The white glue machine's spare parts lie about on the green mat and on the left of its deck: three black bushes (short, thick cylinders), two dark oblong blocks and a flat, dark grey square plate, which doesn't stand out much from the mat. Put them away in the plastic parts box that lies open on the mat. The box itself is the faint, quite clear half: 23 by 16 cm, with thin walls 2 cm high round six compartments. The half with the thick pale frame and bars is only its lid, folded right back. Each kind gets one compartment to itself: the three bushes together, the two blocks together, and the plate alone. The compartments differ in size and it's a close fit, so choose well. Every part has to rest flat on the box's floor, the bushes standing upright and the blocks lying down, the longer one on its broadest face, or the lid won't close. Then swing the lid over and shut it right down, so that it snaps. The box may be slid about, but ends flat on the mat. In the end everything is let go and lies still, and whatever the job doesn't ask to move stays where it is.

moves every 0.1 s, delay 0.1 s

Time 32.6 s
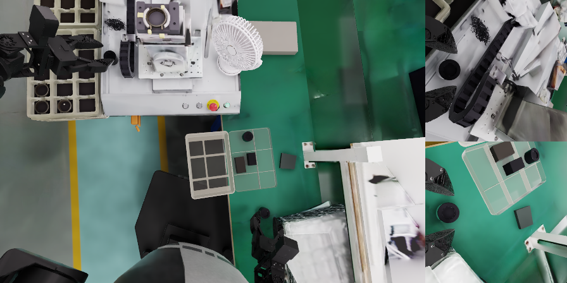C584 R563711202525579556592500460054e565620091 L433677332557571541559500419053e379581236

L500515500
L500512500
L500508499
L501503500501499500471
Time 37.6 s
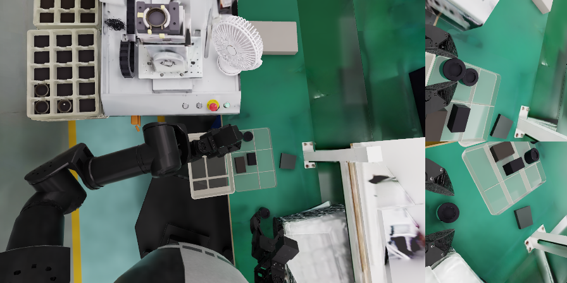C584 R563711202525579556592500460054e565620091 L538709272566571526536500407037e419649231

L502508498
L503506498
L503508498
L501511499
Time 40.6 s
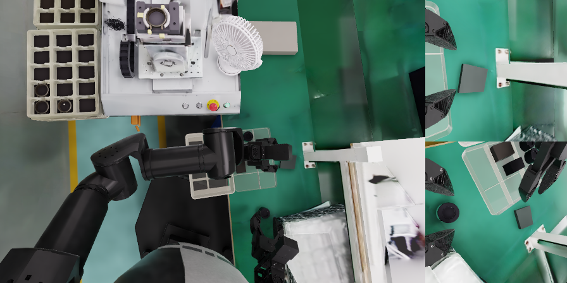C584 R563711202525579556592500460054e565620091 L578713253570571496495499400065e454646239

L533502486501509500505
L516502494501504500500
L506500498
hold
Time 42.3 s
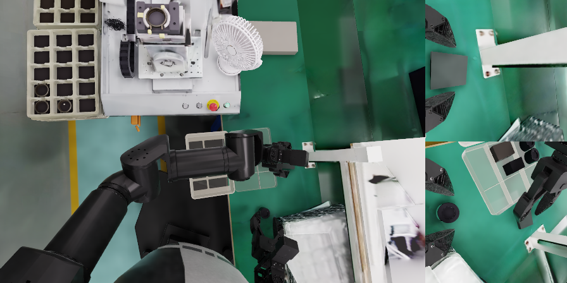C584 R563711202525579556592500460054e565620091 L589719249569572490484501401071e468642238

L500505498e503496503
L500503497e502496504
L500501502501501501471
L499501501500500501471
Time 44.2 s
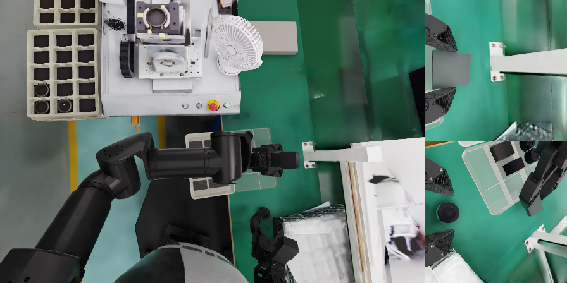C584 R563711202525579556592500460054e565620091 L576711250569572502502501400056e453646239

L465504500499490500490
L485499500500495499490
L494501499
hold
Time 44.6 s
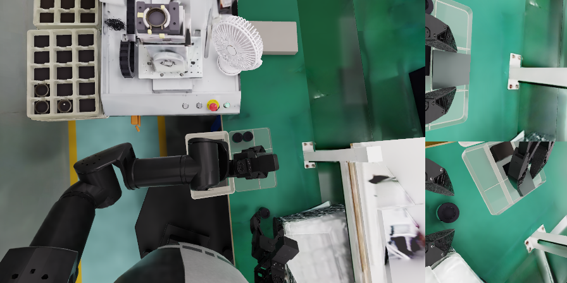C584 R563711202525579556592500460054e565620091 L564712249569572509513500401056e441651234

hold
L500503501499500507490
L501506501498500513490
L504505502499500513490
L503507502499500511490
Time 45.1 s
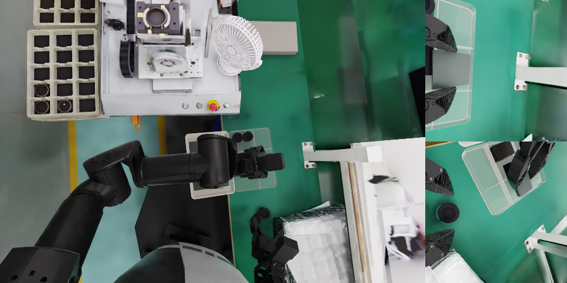C584 R563711202525579556592500460054e565620091 L564714249560580508513500401056e448650235

L502506502500500506490
L501506502
L500506501e502495507
L500506501e501494508
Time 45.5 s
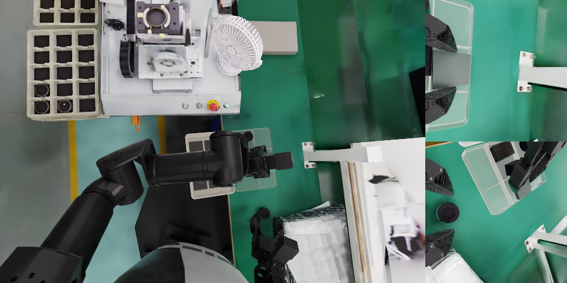C584 R563711202525579556592500460054e565620091 L566716249555583507513500401056e455648236

L499507503
L500506503
L499506501
L500504500
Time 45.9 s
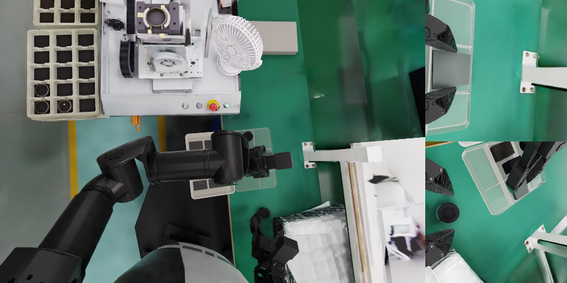C584 R563711202525579556592500460054e565620091 L566718250554584507513500401056e455647238

L499502500500500500514
L499501500500500500505
hold
hold
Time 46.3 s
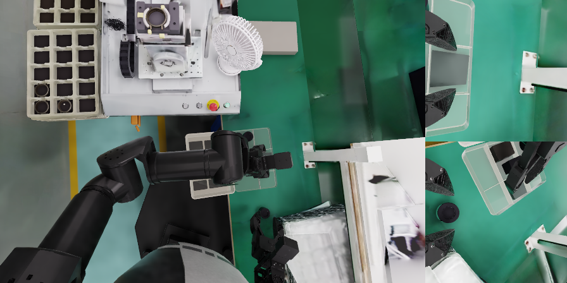C584 R563711202525579556592500460054e565620091 L566718250554584508513500401061e455647238

hold
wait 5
R500506500 L499491500
R501511500 L499482500
R500514500 L502470501
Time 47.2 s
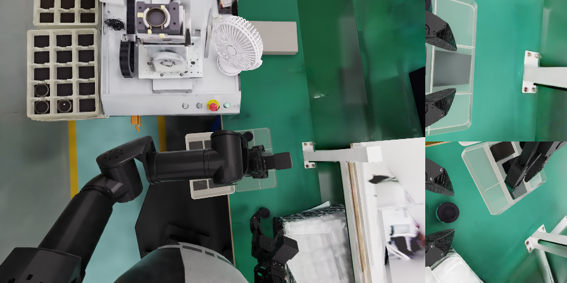C584 R563712202525579556592500460054e565621091 L565717249553585507513500401061e455647238

R501514500 L503464503
R501511500 L492461506501498497500
R501507500 L479462507501497496500e475497509
R501503500500500500470 L459471509501496496500e453499508
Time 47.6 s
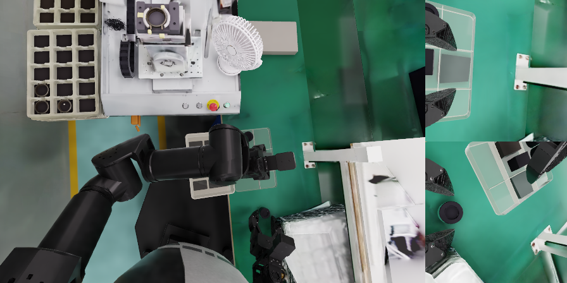C584 R563717202525579556592500460054e564623092 L561705249554584507514499401061e451647239

R501501500500500500470 L448478514502495495500
R500500500500500500477 L442482512501494495500
R500501500500500500488 L441483510501494495500
R500501500500500500488 L441483511502494495500
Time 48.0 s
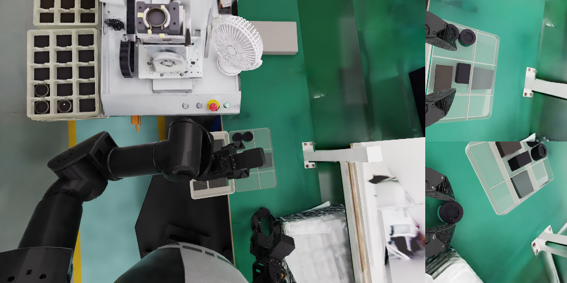C584 R563717202525579556592500460037e564623092 L540697252558581512521499402061e428646238

R500500500500500500488 L441484511502495496500
L440484510502495496500e427467485
L440483511502494496500
L438484509502494496500
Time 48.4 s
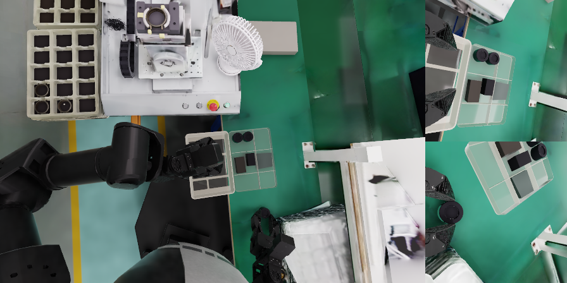C584 R563717202525579556592500460037e564623092 L516692255562577517528499404061e400635232

L438485510502495496500
L436487509502495497500
L435488509503495499500
L435490506502496499500
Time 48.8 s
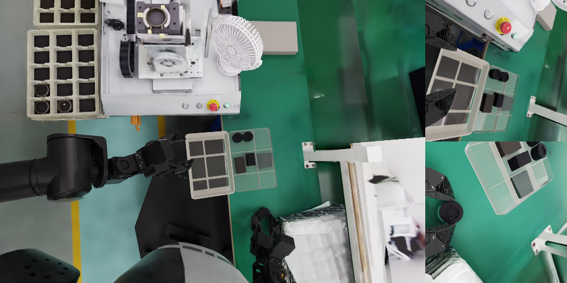C584 R563717202525579556592500460037e564623092 L492685259566571525536499407061e376603225

L434490504501496499500e517390515
L429492504501495500500e521417505
L429492506501494500500
L433492507501494499500
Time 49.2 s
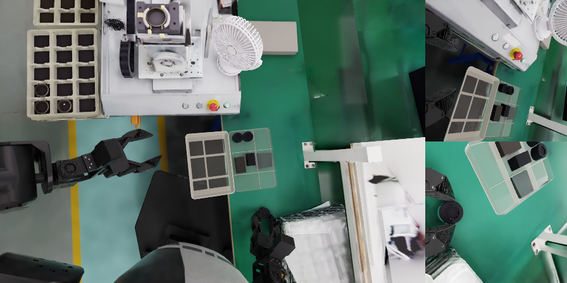C584 R563717202525579556592500460037e564623092 L467679261567567531542500409061e379564229

L436490508501494498500
L450492507501495498500
L464494506502496499500
L484496503
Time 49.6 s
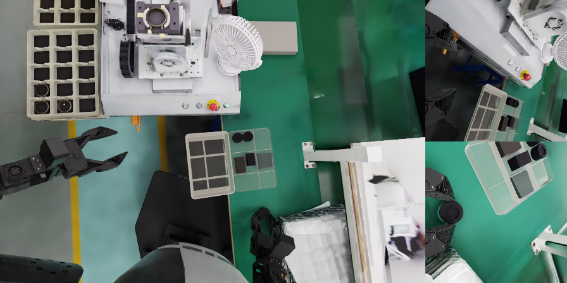C584 R563717202525579556592500460037e564623092 L445675264567565536548500412061e381555225

L495498502
L503497502
L503498502
L503498502
L503498502
L503498501
L502498501
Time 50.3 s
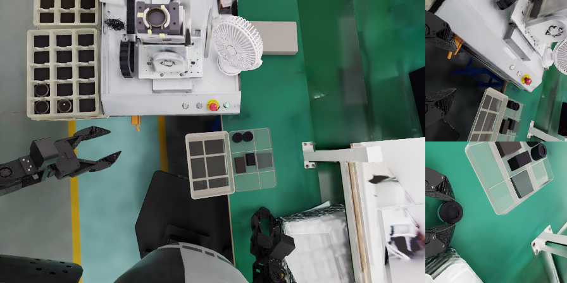C584 R563717202525579556592500460037e564623092 L442675264566565538549500413061e381554224

hold
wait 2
R500490500
R500479501
R497470518501496499490
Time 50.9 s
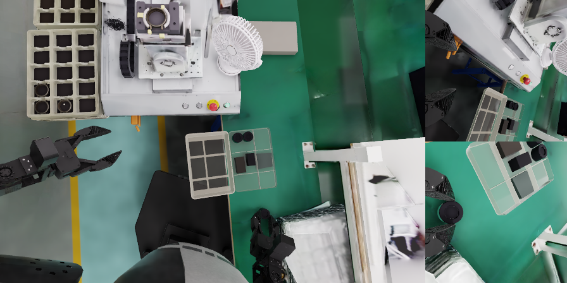C584 R562715202524579556592500460037e565623093 L442674264567564538549500413061e381554224

R492468533501492499490
R490477553503488500490
R488488563503486499490
R488493567503486499490
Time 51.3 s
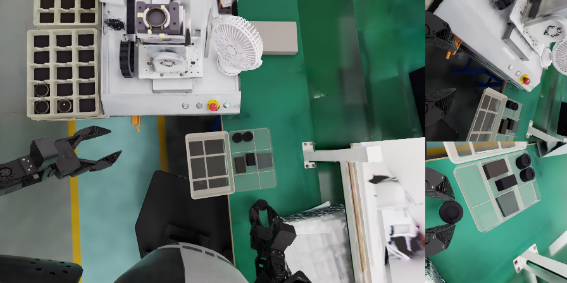C584 R557707214516580557596500473037e569632100 L442674264567564538549500413061e381554224

R486494568503486500490
R487495568503486499490
R485496568503485499490
R485496566502485500490
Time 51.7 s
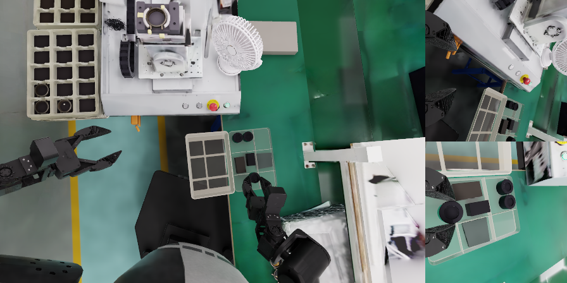C584 R550707238504580560600500494037e573650125 L442674264567564538549500413061e381554224

R486496563502486500490
R490495551502490500490
R493496537501493499490
R496498520501496500490
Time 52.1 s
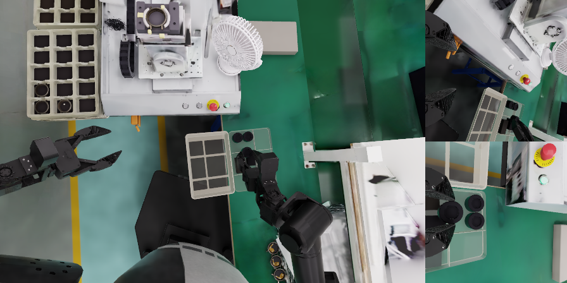C584 R544707259493579560599500512037e577656148 L442674264567564538549500413061e381554224

R499498509e507498508
hold
R502499501
R502498502
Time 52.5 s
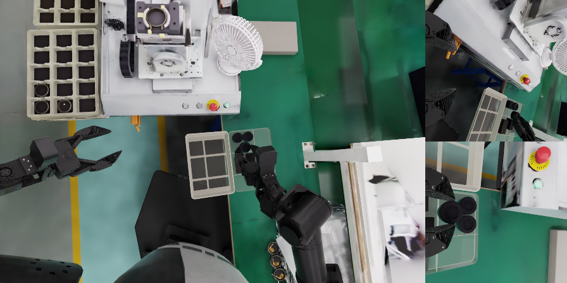C584 R543707262491579561599500514037e579656152 L442674264567564538549500413061e381554224

R502499502
R501499501
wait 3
R501504500
R502509501
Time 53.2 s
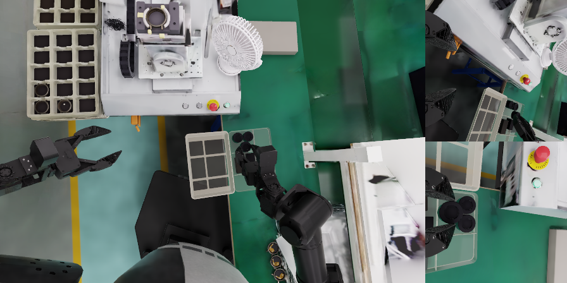C584 R544706263491579561599500514037e579656152 L442674264567564538549500413061e381554224

R502512500
R500511499
R499507502
R498504504
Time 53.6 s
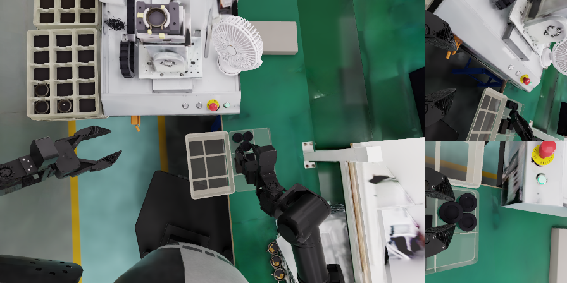C584 R544710263491579561599500514037e580656152 L442674264567564538549500413061e381554224

R499502504
R498501503
R499503501
R499504501
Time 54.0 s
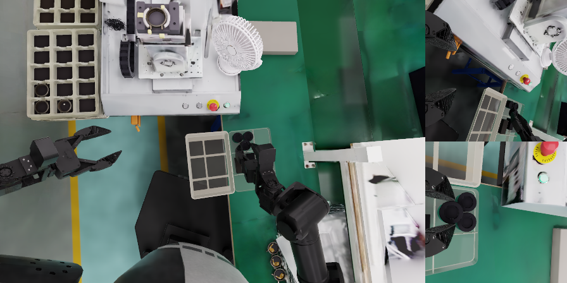C584 R544711264492579561599500514037e580656153 L442674264567564538549500413061e381554224

R498507500
R499508499
R499509498
R500509497
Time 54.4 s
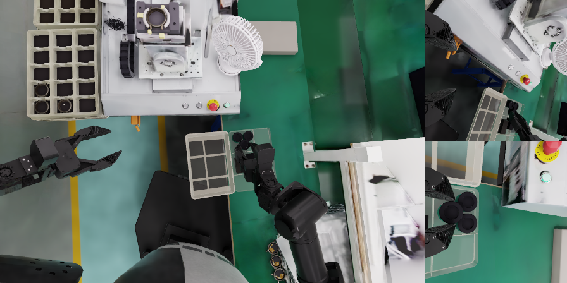C584 R544713265491578561599500514037e580656153 L442674264567564538549500413061e381554224

R499507497
R499506498
R499503499500500500514
R499502498499500500511
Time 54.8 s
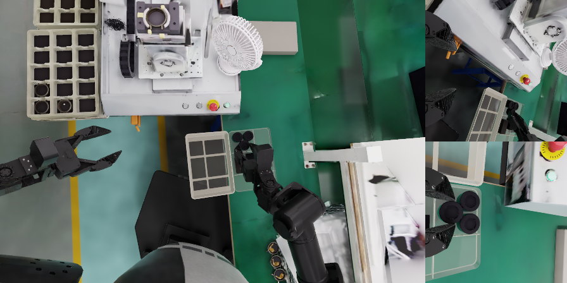C584 R544715265491578561599500514038e580655152 L442674264567564538549500413061e381554224

R499501498499500500509
hold
hold
hold
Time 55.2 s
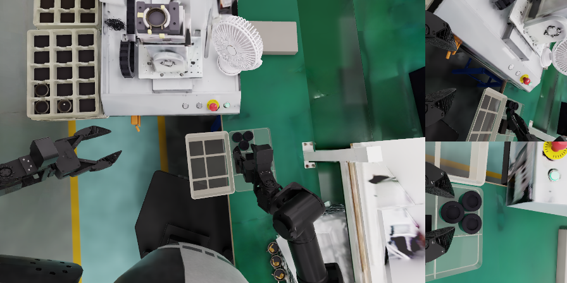C584 R544716264492579561599500514047e580656152 L442674264567564538549500413061e380555224

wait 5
R500489500 L506507495500501498500
R500479500 L512513490501501497500
R500466503 L522524482503501494488
R500460503502501502500 L528533475503501493488
R497449503504502508500 L532539470502500491480
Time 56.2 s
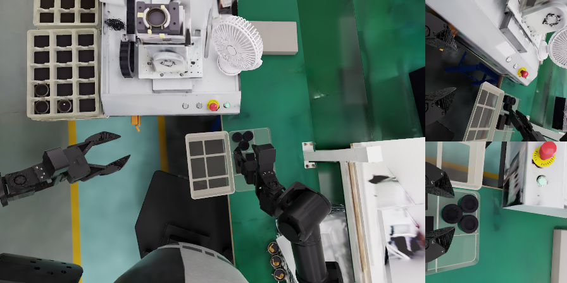C584 R543707263491580560599501514047e578657154 L449680260571558539547501412056e376566224

R495444500504503513500 L534539470503501491486
R494440500506505516500e492503498 L534540469503501491481
R493437500508506518500e498500494 L534540470503501491486
R498453497507504513500 L534540470503501491481
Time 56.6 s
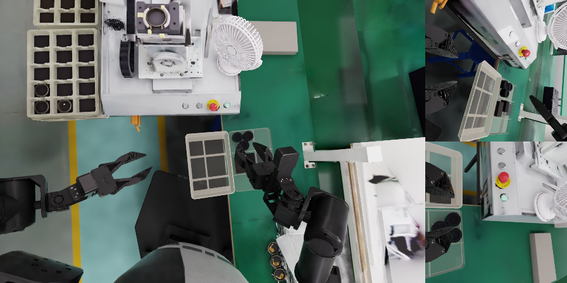C584 R539683263478572566597520511047e573658155 L463695248579546540545501411035e372594220

R498465498506503510500 L535539471503501491487
R498484498503501505500 L537539476502501493486
R501496500e522492493 L540538482502500494491
Re529489493 L534528491501500496493
